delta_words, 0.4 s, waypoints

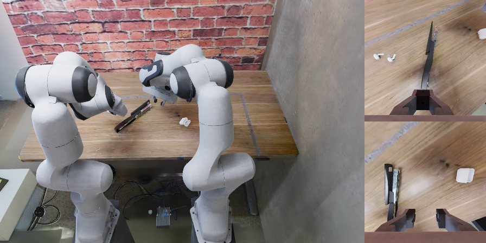R -128 967 1023, -14 97 -19, 88 4 -48, 33. L -364 970 945, 13 98 18, 88 -3 -48, 0. Camera 1113, 0 74 67, 100 0 0

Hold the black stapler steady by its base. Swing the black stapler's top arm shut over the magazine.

R left 70 down 44 away 64 tipnear 5 cw 9 tipleft 1 open 1 L right 5 down 46 away 47 tipaway 4 cw 9 tipright 1
